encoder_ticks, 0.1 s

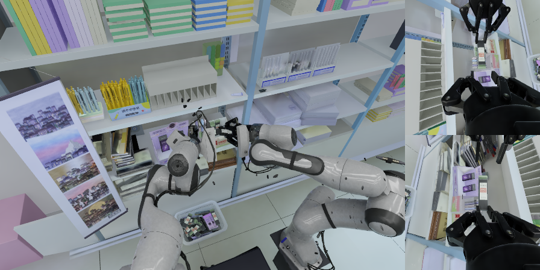R joints 24 -44 12 -153 56 175 59, 435 -111 210, 76 51 -39, 49 -6 87, 29. L joints -20 -41 -19 -145 -16 166 -98, 413 23 243, 74 -46 -49, -50 11 -86, 56. Camera -306 287 1011, 66 -27 -70, -38 -93 0
2318,1545,2186,302,2690,4036,2717,29,1818,1581,1827,396,1870,3938,929,56

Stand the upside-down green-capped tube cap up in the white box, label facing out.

2319,1564,2184,321,2698,4026,2733,0,1839,1633,1813,419,1872,3960,917,57
